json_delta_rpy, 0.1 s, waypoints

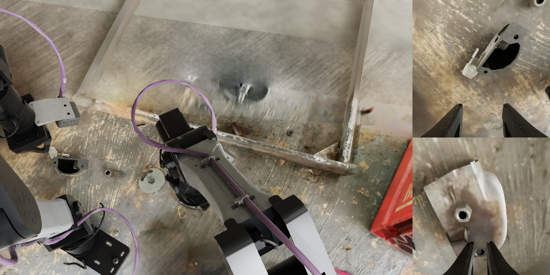R 197 75 47, 0 1 -100, -15 -99 -1, 10. L 116 391 127, -2 -1 -100, -54 -84 2, 32. Camera 23 -50 796, 36 21 -91, 49 -87 0

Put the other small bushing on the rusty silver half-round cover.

{"right": {"position": {"x": 3.5, "y": -2.2, "z": -5.7}, "rotation": {"roll": -0.5, "pitch": -0.1, "yaw": -1.1}, "grip": 0.00}, "left": {"position": {"x": -0.2, "y": 0.8, "z": 0.5}, "rotation": {"roll": 0.0, "pitch": 0.0, "yaw": -0.4}}}
